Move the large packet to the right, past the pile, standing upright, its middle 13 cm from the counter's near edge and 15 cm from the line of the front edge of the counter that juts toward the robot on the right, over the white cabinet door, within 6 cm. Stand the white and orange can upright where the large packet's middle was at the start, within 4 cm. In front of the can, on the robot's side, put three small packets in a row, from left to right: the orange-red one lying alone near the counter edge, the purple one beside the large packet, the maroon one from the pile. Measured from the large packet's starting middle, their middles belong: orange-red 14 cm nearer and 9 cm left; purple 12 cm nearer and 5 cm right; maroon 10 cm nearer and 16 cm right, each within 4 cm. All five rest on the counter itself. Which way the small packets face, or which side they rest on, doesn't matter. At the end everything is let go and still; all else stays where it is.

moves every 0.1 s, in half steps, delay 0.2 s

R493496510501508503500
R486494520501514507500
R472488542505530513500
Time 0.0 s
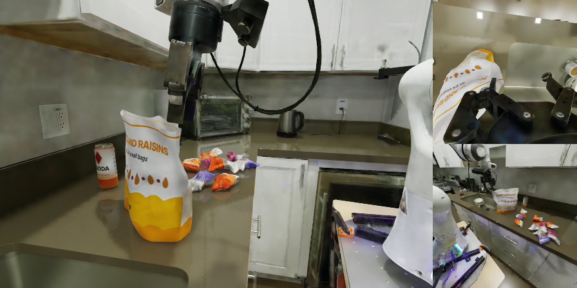C513 R485516344487599494492492401089e609415346

R462484560509540519500
R453482580515554524500
R445480592518562528500
R443484597521568527500
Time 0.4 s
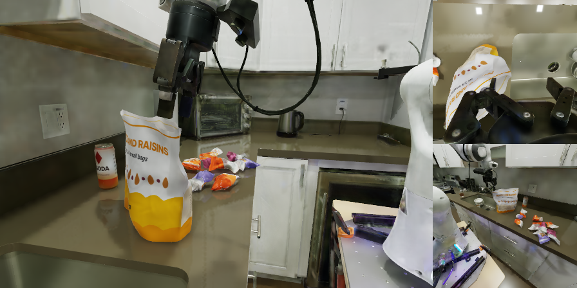C513 R481514350480598497479493403089e608415346

R440486598523570528500
R444492591522566525500
R443494582521562522500
R448494567517552516500
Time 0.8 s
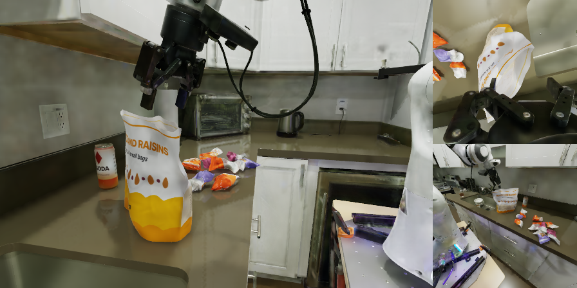C513 R473512365469594517448498415089e606416343

R448492556515542516500
R456492539510530511500
R464492530507522508500
R474492519505514504500
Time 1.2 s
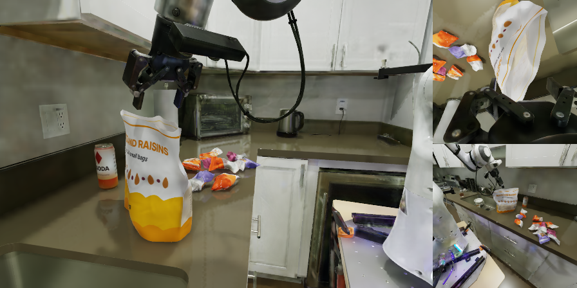C513 R468512374468588534428500431089e600416341

R483492512504508502500
R490492508
R492492507
R493492506
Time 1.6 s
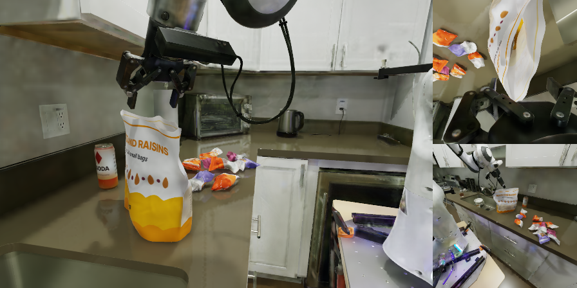C513 R465512377468587537424499435089e597416342

R493492506
R494494504
R496498505
hold
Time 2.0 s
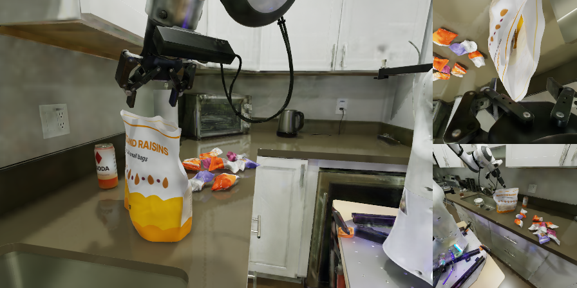C513 R464511377468587538423500436089e596416342

hold
hold
hold
hold
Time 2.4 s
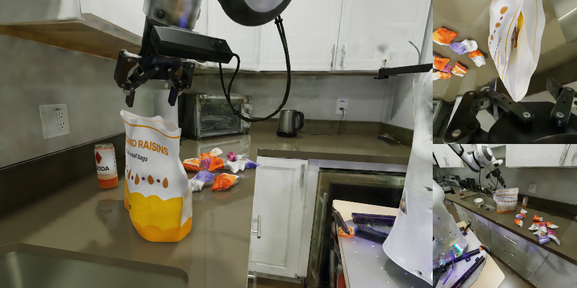C513 R464511378469587539423500437089e595416342

hold
R498520505
R495542511
R492562514
R489576515
R487570509495498502500
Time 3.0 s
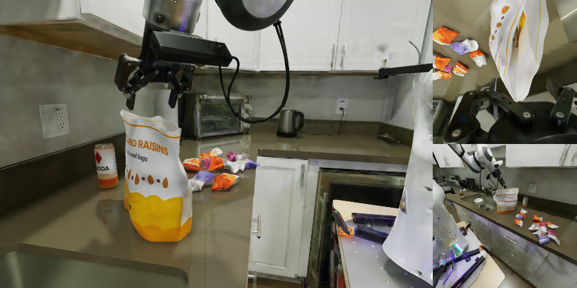C513 R464513379469586540422502437089e594416344

R489558504494496504500
R494538499496496505500
R495522496
R499510493498498504460
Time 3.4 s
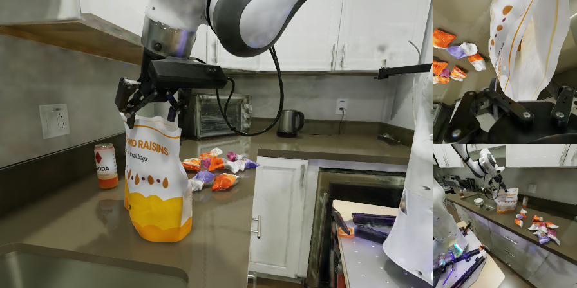C513 R462523381470587540422502437089e588416348

R501504492498498504460
R501502492498498504460
R502502495498498504460
R502502495498498504460
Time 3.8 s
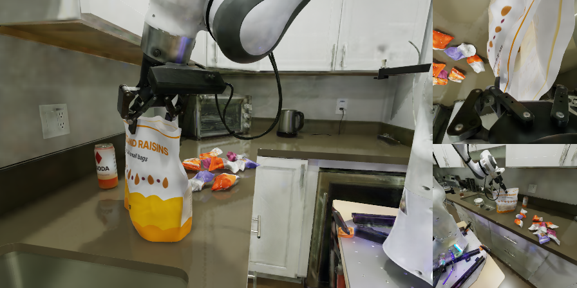C513 R462524381470587539422502437074e587417349

R502502495498498504460
R502502496499498502460
R502502496
R502502496
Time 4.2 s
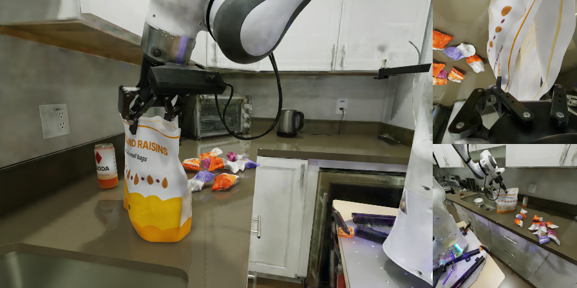C513 R462524381469587539423501437072e587417349

R502502496
R502502496
R502490496
R502476496
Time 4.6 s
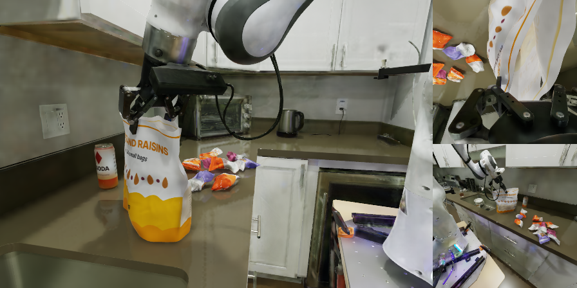C513 R462524381468586539423501436072e587416349

R503448497
R505420498
R517386501
R530358507
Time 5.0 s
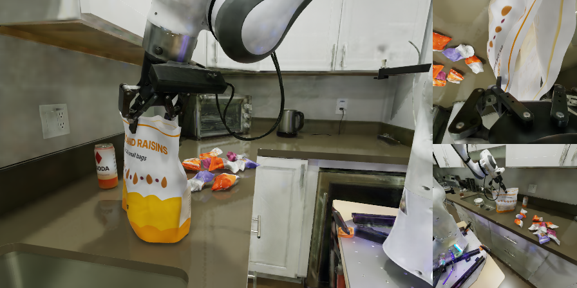C513 R462523380468587537423499437072e588416348

R540358509505498498490
R543368506506498496490
R536406503504498495490
R526442501502498495490
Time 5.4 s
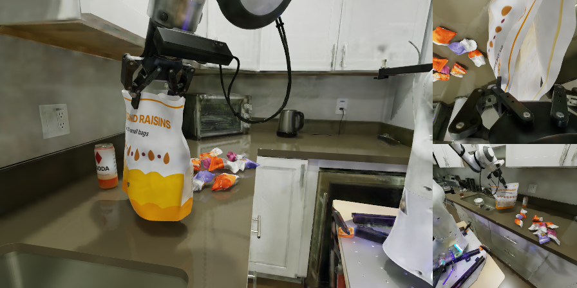C513 R464509380467587537423498437072e596416342

R515468500
R511480500501498494490
R508482501501498494490
R506480501500498496490
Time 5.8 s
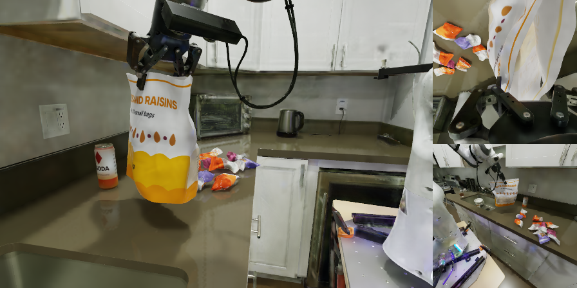C513 R467502381467586539422498437072e602416339

R504478500
R502478501
R498484499
R498492499
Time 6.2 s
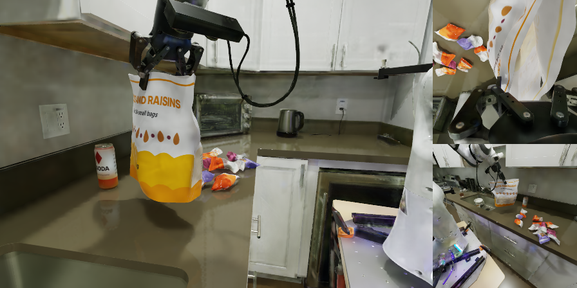C513 R468501381468587538423500437072e603416339

hold
R497504501
R497504501
R497504501
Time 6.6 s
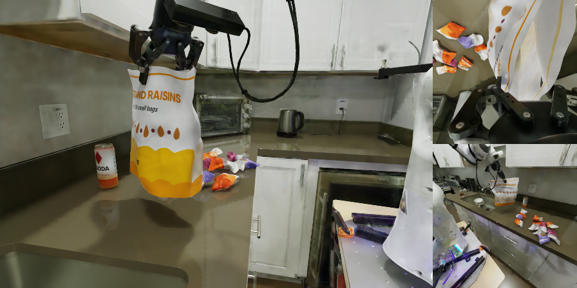C513 R468499381468586539423500436072e604416338

R497504501
R497504501
R497504501
R497504501
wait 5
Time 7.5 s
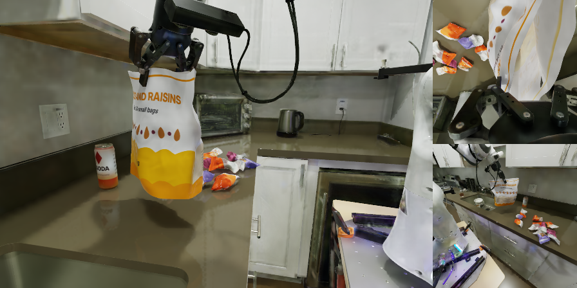C513 R468500381468587538423500436072e604416339

R503496519500498500490
R508496536
R519496570500492500490
R526496593500490500490
R539498623499486502490
R549502640501484503490
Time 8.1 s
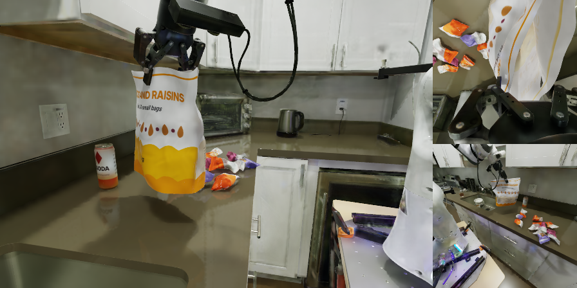C513 R469499387469587538424501435072e604416340

R554502652501484503490
R558502653501482503490
R554502652501482503490
R551502650501482503490
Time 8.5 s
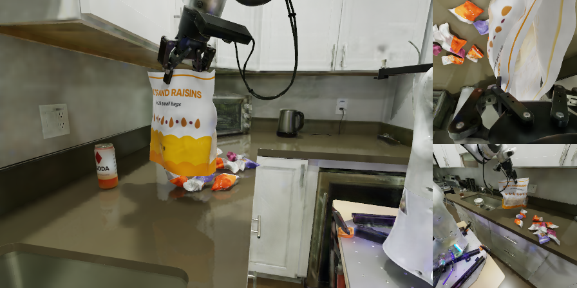C513 R476498410466587535428500431072e605415344

R545504648501482503490
R539502647501482503490
R532500648501480503490
R526498652501480503490
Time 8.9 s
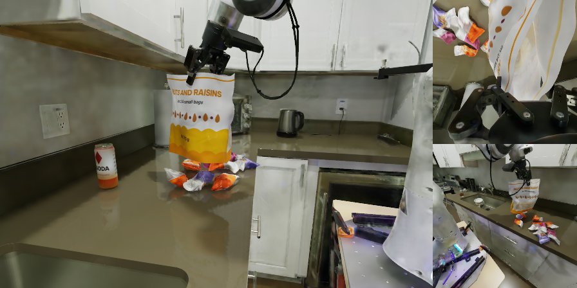C513 R486498435464587533433500426072e605415350

R524496656504480502490
R522498659504482502490
R522498659503482499490
R522500659501482498490
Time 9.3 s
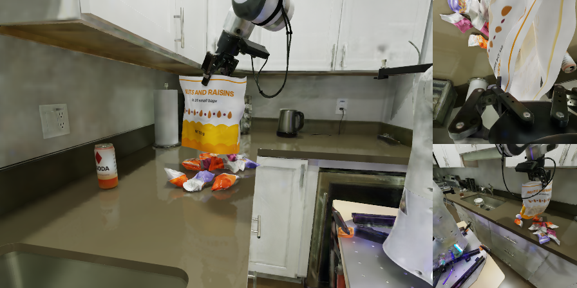C513 R495498459460587530440499420072e600415358

R522498661501482498490
R522498666501482498490
R526500670501482498490
R528502675501482498490
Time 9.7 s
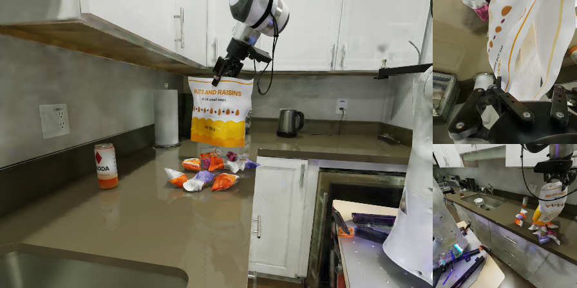C513 R502498483458587526446499416072e591418368

R529502678501484498490
R530504681501484498490
R529514680501484498490
R528524682501484498490
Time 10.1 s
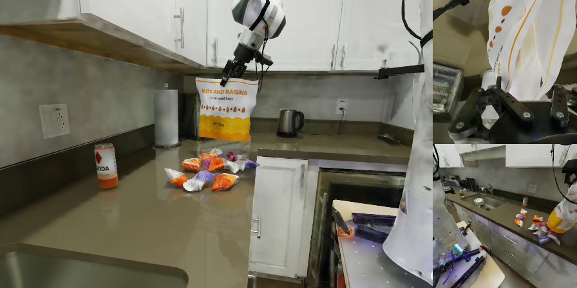C513 R509497506456587523453499412072e580424381

R519554658500486500490
R512582635500488500490
R500600592499492502490
R493604560
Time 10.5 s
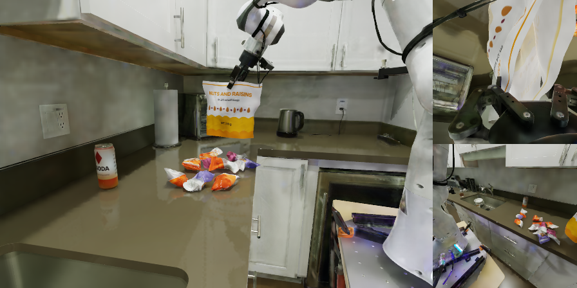C513 R516501530455587520460501408072e574437399

R487588534
R486568520
R491544516
R494530513502502505490
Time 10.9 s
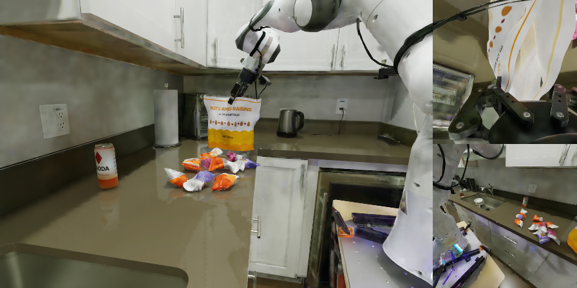C513 R517518538455588517464500407072e572448409

R497518512502502505490
R500512511502504505490
R500506509503504503490
R500506509
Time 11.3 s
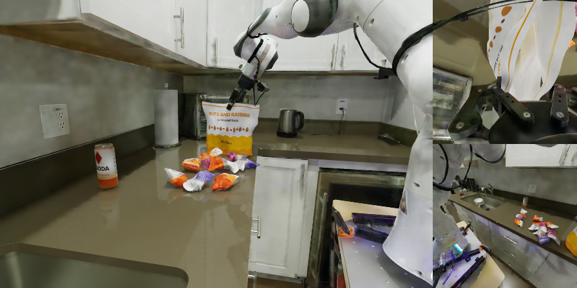C513 R516523538455588517464500407072e571450411

R501506507503504503517
R501506507501504503517
R502506505500504504517
R503506503500502504512
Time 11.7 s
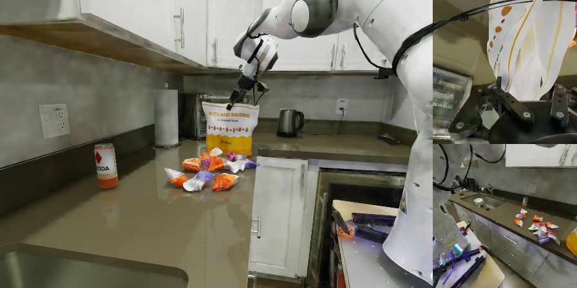C513 R515524539455587518464500407074e571450411

R504508500
R503508497
R502508495
R501508494
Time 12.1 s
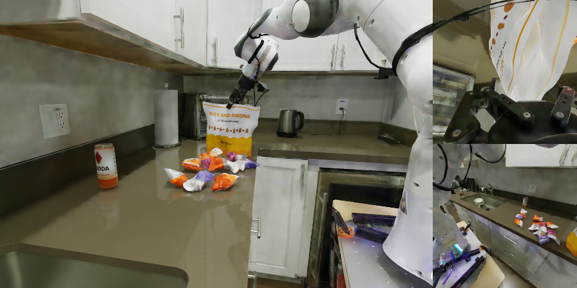C513 R516523540453586519463500407088e571450411

R501506494
R500504496
hold
hold
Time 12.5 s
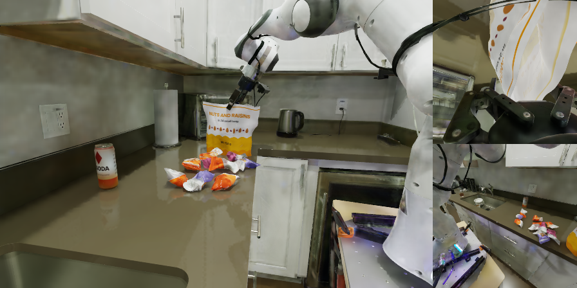C513 R516524540453586518463500407088e572450411

hold
hold
hold
hold
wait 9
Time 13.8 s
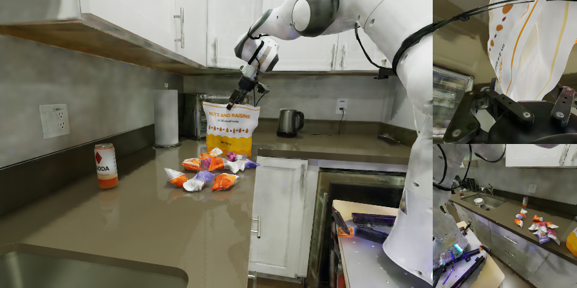C513 R515524539453586518463500407088e572450411

R502482501
R502462501
R502426496499506497500
R503400488496512494500
R509400467491534487500
R513412447485556480500
R515450428480570476500
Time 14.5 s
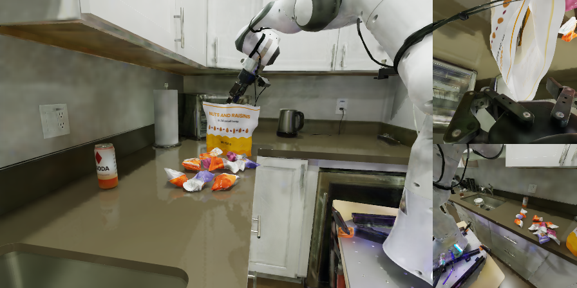C513 R516514539454586522460501408088e572446408

R516482417478576475500
R520510417478580477500
R525526421477582479500
R529540425475584482500
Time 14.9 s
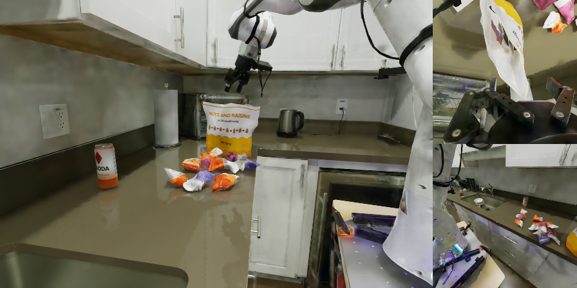C513 R517505530471592525433500426088e569439398

R531548426474584484500
R531566426472584485500
R529578425471584487500
R526604428470582489500
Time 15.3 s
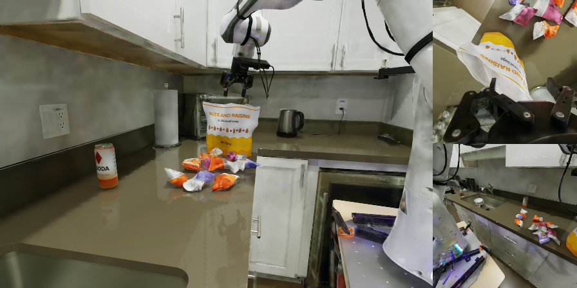C513 R519511519488597521409498459088e565436391

R526628433472578489500
R522652446476568489500
R517668457480560491500
R509662475487546494500
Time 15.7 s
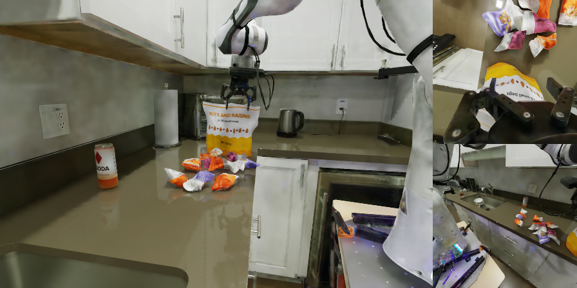C513 R522526506496600508400497497088e562437389

R503652488493536497500
R496626498497524497500
R495604506499516497500
R492572512498510499500
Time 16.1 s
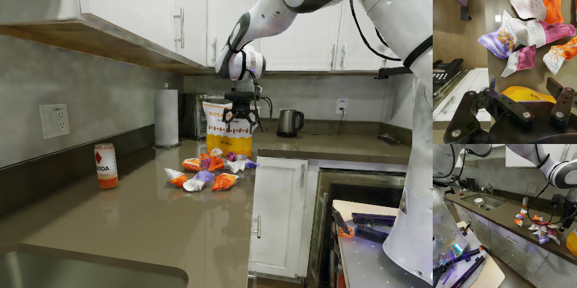C513 R525550500500600501402499518088e556442391

R491550516500508500500
R493526516500506500500
R490514517
R489508515
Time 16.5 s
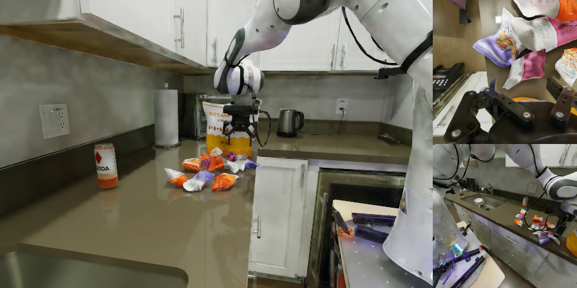C513 R525561499500600500402500522088e553446393

R489506515
R489506515
R489506515
R491506516
R493506515
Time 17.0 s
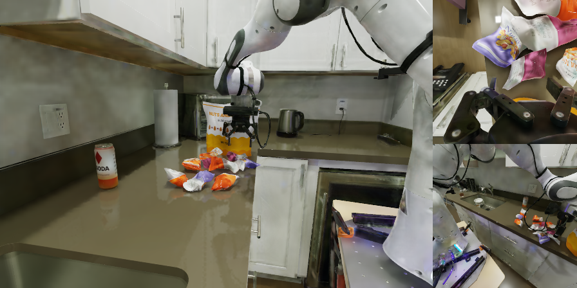C513 R525562499500600500403500523088e553447393

R497506512
R499504506
hold
hold
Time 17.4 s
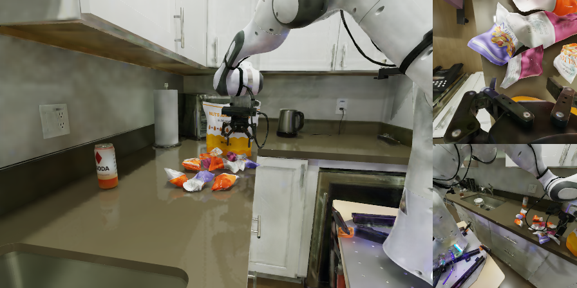C513 R524562501500600500403499524088e553448395

R502498495
R502496495
R502496495
R502496495
